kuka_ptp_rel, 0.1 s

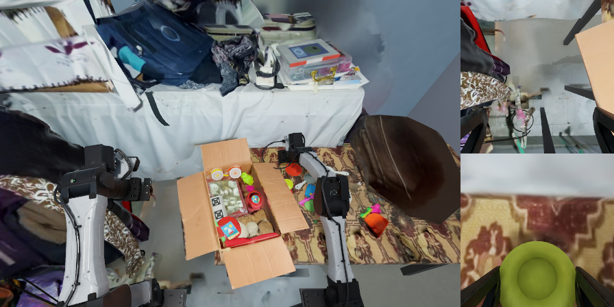R joints 5 148 127 -32 1 1, 636 -255 25, 59 4 -81, 7 -100 0, 66. L joints 13 78 97 -84 6 12, 276 356 294, 45 0 -89, 0 -100 0, 98. Camera -67 44 882, 65 0 -76, -1 -100 0

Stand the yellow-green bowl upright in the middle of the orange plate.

R: PTP_REL {A1 -0.44, A2 -4.23, A3 -5.10, A4 0.87, A5 -0.35, A6 -0.28}
R: GRIP(59.0)
